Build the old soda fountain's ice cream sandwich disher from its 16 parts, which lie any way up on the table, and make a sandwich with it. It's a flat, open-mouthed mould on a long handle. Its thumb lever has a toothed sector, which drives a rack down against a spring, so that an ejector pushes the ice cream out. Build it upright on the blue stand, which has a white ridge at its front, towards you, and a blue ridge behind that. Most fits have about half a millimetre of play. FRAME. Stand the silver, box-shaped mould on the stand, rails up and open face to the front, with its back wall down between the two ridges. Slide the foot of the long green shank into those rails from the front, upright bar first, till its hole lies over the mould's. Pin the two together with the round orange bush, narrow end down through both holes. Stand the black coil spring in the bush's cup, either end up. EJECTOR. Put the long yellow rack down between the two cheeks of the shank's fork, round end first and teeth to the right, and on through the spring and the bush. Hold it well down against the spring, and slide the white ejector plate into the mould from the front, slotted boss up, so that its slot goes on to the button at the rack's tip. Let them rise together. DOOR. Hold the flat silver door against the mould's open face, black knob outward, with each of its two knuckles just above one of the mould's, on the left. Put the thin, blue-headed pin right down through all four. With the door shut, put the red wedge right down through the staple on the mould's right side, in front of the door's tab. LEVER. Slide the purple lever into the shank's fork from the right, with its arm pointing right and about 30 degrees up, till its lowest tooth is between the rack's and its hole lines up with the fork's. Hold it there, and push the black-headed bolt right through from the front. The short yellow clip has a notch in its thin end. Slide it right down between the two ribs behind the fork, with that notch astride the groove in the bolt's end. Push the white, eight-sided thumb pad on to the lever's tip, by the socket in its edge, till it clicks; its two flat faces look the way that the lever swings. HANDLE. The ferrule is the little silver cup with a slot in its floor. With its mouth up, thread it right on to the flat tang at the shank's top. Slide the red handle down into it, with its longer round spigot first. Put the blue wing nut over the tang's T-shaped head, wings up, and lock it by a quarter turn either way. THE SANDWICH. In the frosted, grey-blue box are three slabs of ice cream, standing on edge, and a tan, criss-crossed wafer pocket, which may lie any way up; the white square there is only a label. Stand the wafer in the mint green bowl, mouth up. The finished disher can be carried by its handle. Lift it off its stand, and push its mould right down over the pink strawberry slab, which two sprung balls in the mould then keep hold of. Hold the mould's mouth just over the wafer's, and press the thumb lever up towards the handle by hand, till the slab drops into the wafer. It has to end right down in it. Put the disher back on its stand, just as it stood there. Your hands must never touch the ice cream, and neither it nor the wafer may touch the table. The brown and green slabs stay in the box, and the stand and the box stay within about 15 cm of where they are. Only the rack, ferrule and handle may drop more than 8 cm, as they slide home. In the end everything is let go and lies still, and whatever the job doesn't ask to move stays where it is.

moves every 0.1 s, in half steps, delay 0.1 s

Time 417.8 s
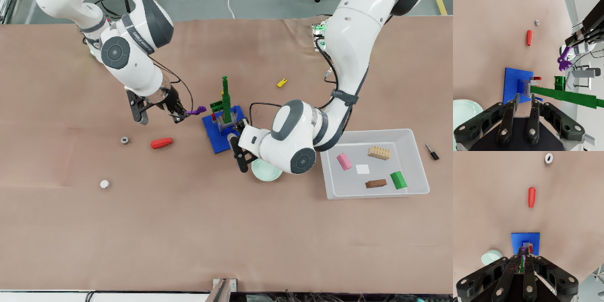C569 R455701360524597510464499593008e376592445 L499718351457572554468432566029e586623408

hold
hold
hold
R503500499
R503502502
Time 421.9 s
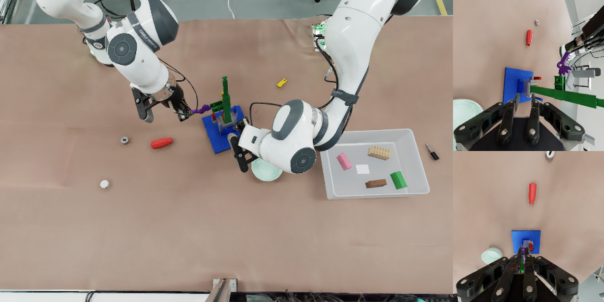C569 R459701361524597509463501593008e377593446 L499717351457572554468432566029e586623408

hold
hold
hold
hold
R502498501
hold
hold
hold
hold
hold
hold
R501500503
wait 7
R501500503
R502500504
R504500505
R505500503
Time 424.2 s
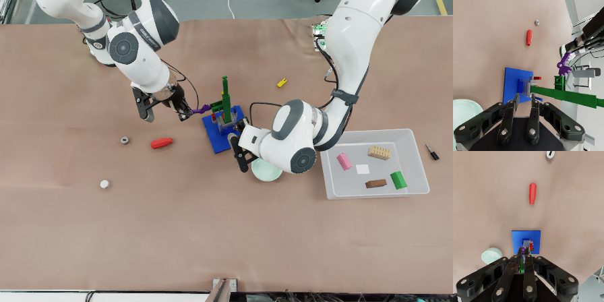C569 R459701361523597508463501593008e378593446 L499718351457572554468432566029e586623408

R503500502
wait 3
R503500502
R508500502
R511500504
R515500506
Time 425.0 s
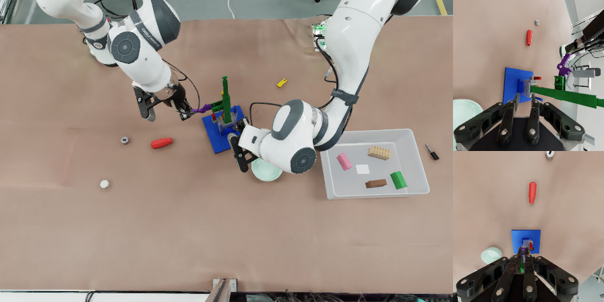C569 R460701362523597509463501593008e378593446 L499718351457572554468432566029e586623408

R519500507
R519500507
R519500507
R519502507
R516502505499502497492
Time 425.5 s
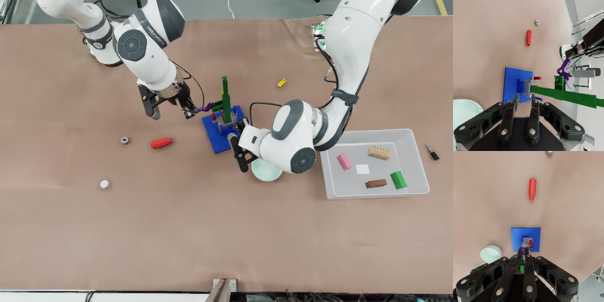C569 R464701363523597509463501593008e379593446 L499717351457572554468432566029e586623408

R513500505
R510500503
R511500502
R509500501
R507500500
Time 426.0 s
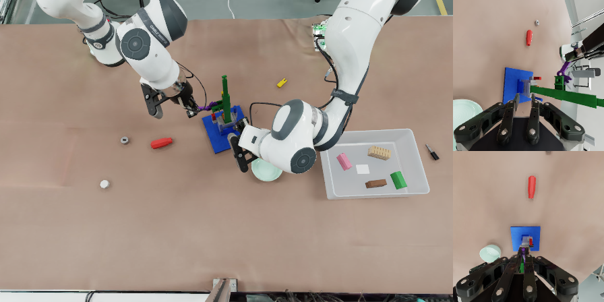C569 R465701364523597509464501593008e380593446 L499717351457572554468432566029e586623408

R507500500
R507500500
R505500499
R504500500
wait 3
R503502499
R506502501
R510502503
R511502504
R513502505
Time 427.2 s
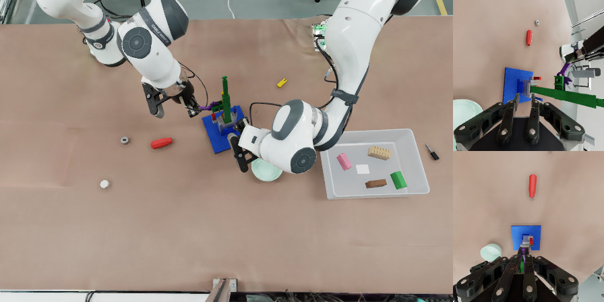C569 R466701364524597508464501593008e380593446 L499717351457572554468432566029e586623408

R516500505
R516500505
R516500505
R514500504
R514500504
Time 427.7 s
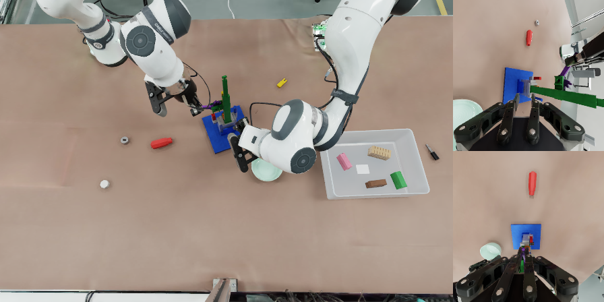C569 R468701365524597508464502593008e381594446 L499717351457572554468432566029e586623408

R512500503
R511500502
R507500500
R505500499
R504500500
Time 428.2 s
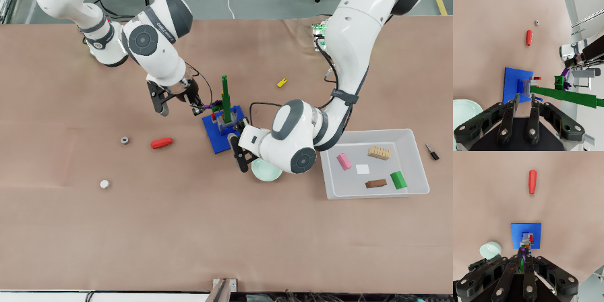C569 R469702365524597507464502593008e381594446 L499717351457572554468432566029e587622408

R504500500
R504498500
R504498500
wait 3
L516498500
L534496501
L580488503
L620482508
L663472515
L690466521
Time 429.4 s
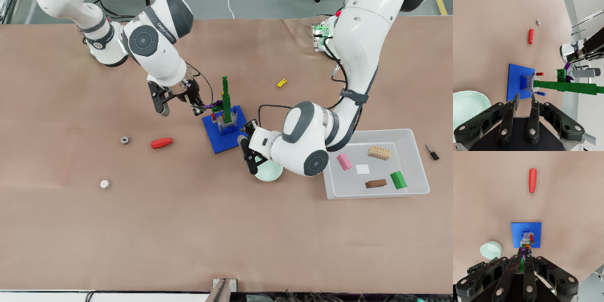C569 R470701365525597508464502593008e381594446 L511717348456572554468431566029e592618410

L703464526500496493507
L706466528498492487507
L703472529496480475509
L701476530495470465500
L694482526493456456500
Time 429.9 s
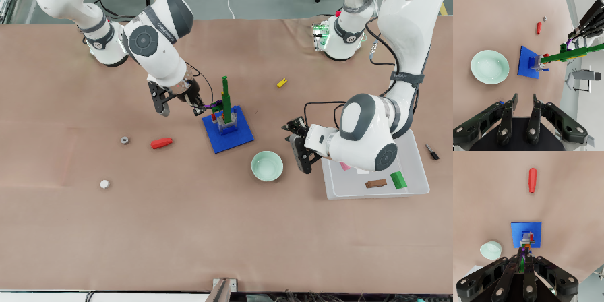C569 R470701365525597508464502593008e382594446 L548712348454574548458434562038e605606418

L687486522493446449500
L687490522495438446505
L688490520496436444505
L693494516497432445507
L696498511497430445500
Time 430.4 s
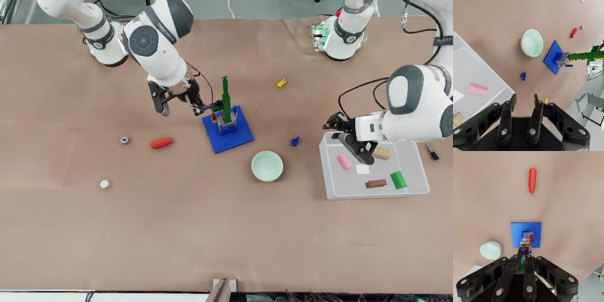C569 R470701365524597508464501593008e382594446 L583710347463588529421453540043e613595432

L696504506499428446505
L696508502501428447500
L696512499503428448505
L693516495504428449500
L685522493504436454500
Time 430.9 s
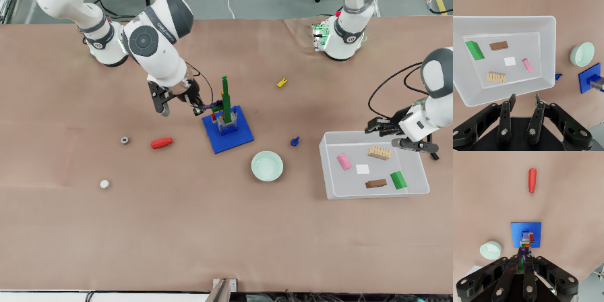C569 R470701365524597508464501593008e382594446 L620713346480597516402481496050e619591440

L680526490504444458500
L668534487504460470500
L658542484504474477500
L642544479506488482500
L632542473505496484500
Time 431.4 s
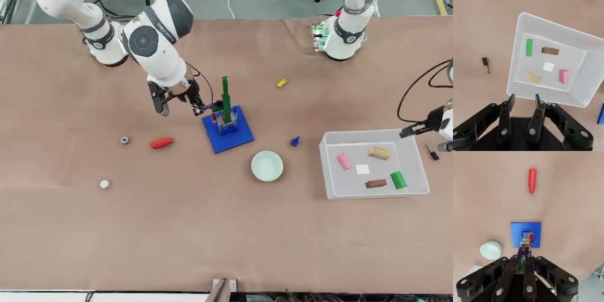C569 R470701365524597508464501593008e382594446 L649718347490599513405494469050e622593437

L617540471505502487500
L606536470504504489500
L599536470503504490500
L596536471502504492500
L598540472503504495500
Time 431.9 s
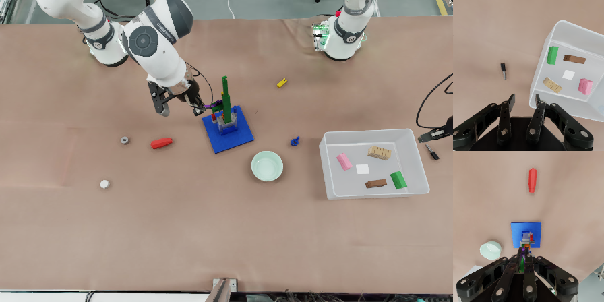C569 R470701365524597508464501593008e382594446 L667725345493599514405498468050e626597429

L601546471
L596548471
L590548469
L574542469
L558534469
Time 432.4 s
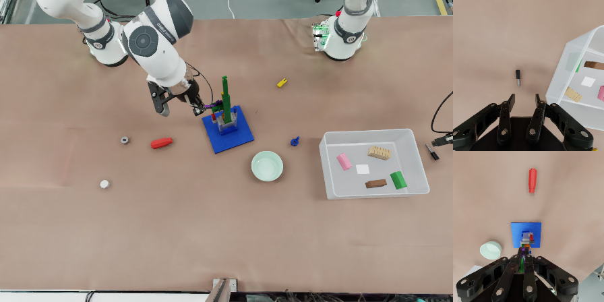C569 R470701365524597508464501593008e382594446 L683733345494599515405499468050e631603421

L545526471
L535520472
L529514475
L523512476
L518508478
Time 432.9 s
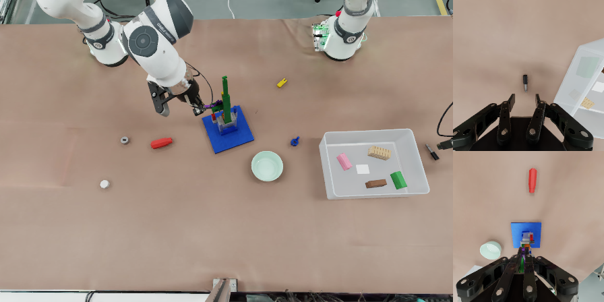C569 R470701365524597508464501593008e382594446 L688736344494599515405499469050e633606417

L512506479
L509506480
L508506479
L508506479
L508506479
L508506479
L508506479
L508506482
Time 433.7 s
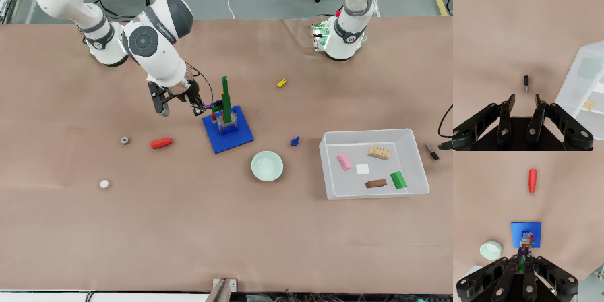C569 R470701365524597508464501593008e382594446 L689736343495599515405500469050e634607417

L504504489
L503502495
hold
hold
L499496502
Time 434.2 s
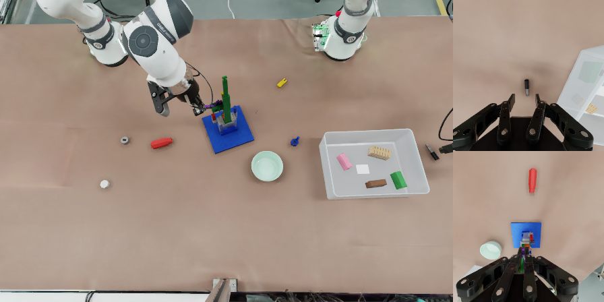C569 R470701365524597508464501593008e382594446 L690737341496599515405500469050e634609415

L498496503
L498496503
L498496503
L498496503
L498496503
L496496502
L496504502
L497514501
L500532496500498500500
L502550492500496500500
L505564487
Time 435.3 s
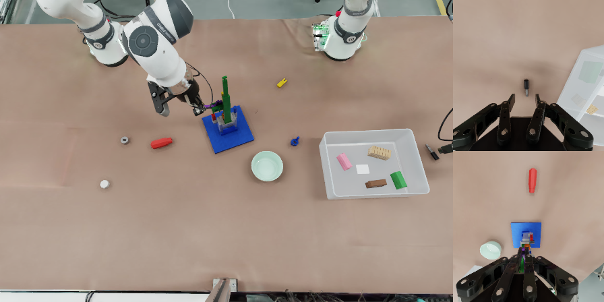C569 R470701365524597508464501593008e382594446 L689740341494599515405499469050e635611414

L507570483501494498500
L507564483
L507554483
L507540488
L505530491
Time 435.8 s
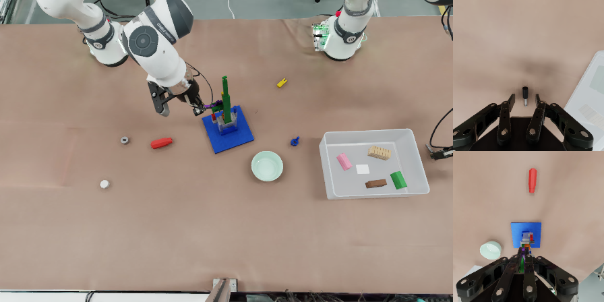C569 R470701365524597508464501593008e382594446 L690751340493598516405499468050e636616409

L504518493
L504510493
L503504495
L503502495
L503502495
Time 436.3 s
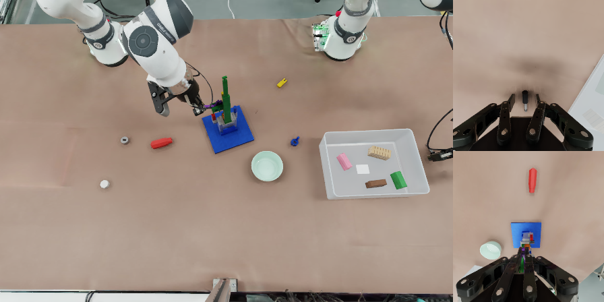C569 R470701365524597508464501593008e382594446 L690754339493598516405499467050e637618407

L503502495
L503502495
L503502495
L503502495
L502502497
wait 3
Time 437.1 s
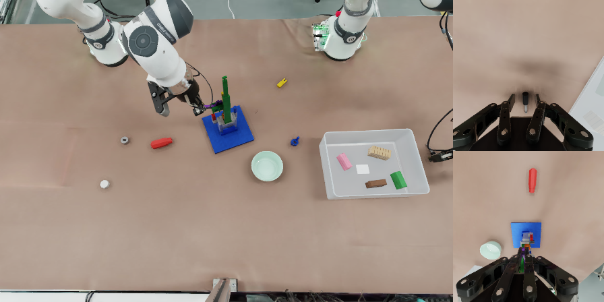C569 R470701365524597508464501593008e382594446 L690754338494599515406500467050e637618407

hold
hold
L501502503
L501504503
L501506503
L499506502
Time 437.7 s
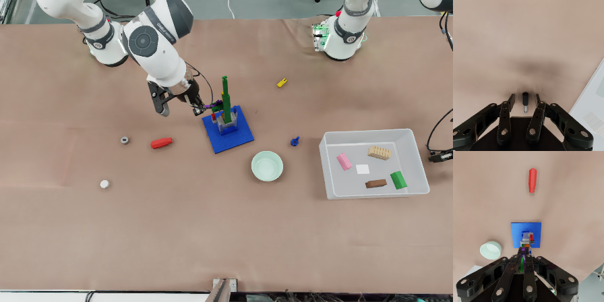C569 R470701365524597508464501593008e382594446 L690754338494599515406500466050e637619407

L499506502
L499506502
L499504502500502500460
L499502502500502500460
L499500502500502500460
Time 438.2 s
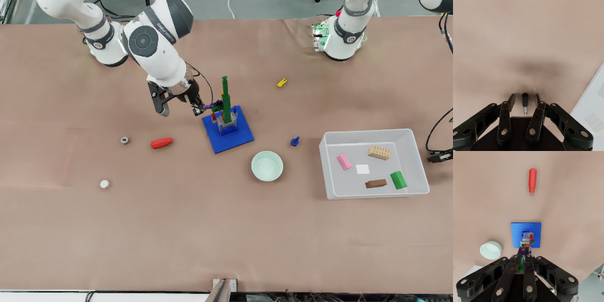C569 R470701365524597508464501593008e382594446 L690755338495599515406500466035e637619407

L501500503500502500465
L501500503500502500480
L501500503500502500486
L501500503500502500486
L501500503500502500486
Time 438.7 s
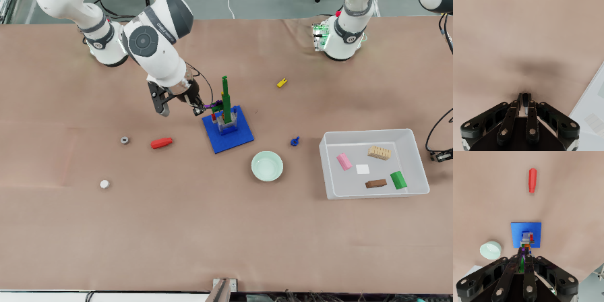C569 R470701365524597508464501593008e382594446 L690755338495599515406500466015e637619407

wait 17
L500494504
L500488504
L496468507
L492448509
L475424523
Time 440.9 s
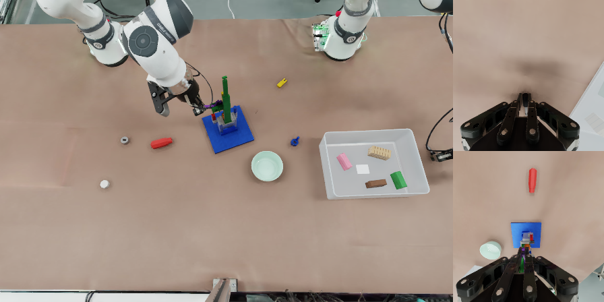C569 R470701365524597508464501593008e382594446 L690755338495599515406500467014e637617409

L459402534
L435392552
L416390564
L408398569
L410406570
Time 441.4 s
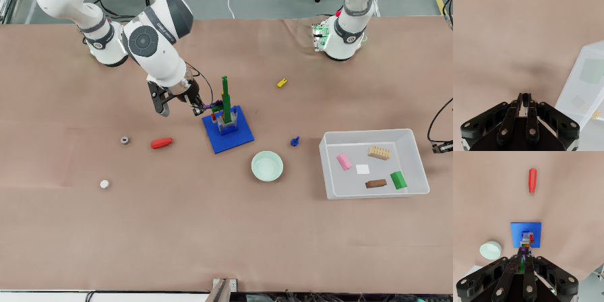C569 R470701365524597508464501593008e382594446 L682741344494599514405499469014e633607417

L418416568504496500490
L426424563504494500490
L431430559503494499490
L434434554504494498490
L425432556504496498490
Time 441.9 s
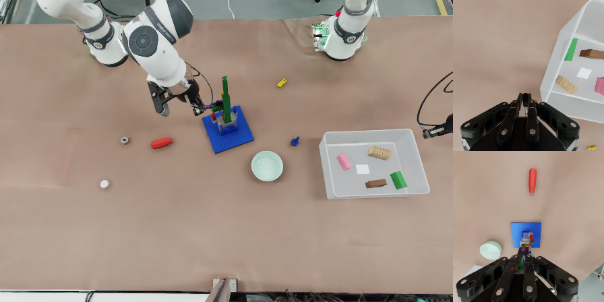C569 R470701365524597508464501593008e382594446 L669730353494599514405498469014e628596432

L418428556
L400418564
L386412572
L363406579
L348402585498498499490
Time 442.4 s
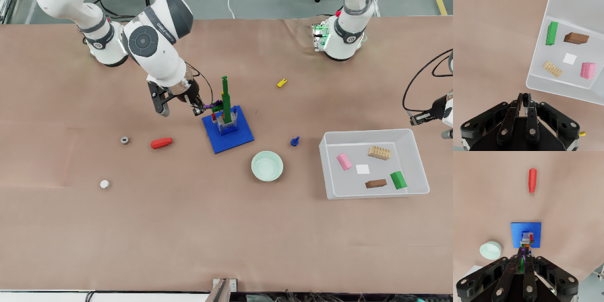C569 R470701365524597508464501593008e382594446 L652720363494599516405499469014e624589449

L337404587498512496490
L332408589495526492490
L329418585493552489490
L328426580490572485490
L326434574488588481490
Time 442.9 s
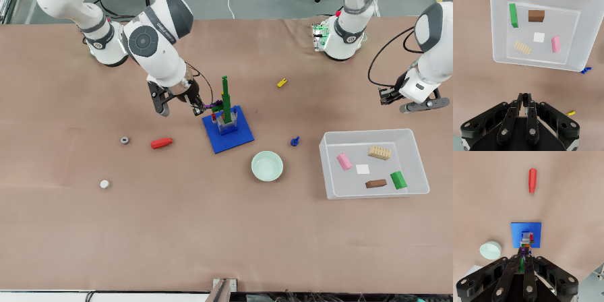C569 R470701365524597508464501593008e382594446 L620707376502599514400503493014e622586473

L328440568486598480490
L327446561485604482490
L328452556486606485490
L328458547486606485490
L326464539483606485490
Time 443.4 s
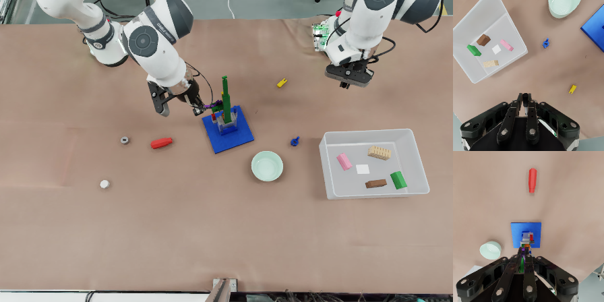C569 R470701365524597508464501593008e382594446 L585700388518598498418516556014e625587486

L322472530481606489490
L318478525481606489490
L312486519481604489490
L306494514483604490490
L300502505483602490490
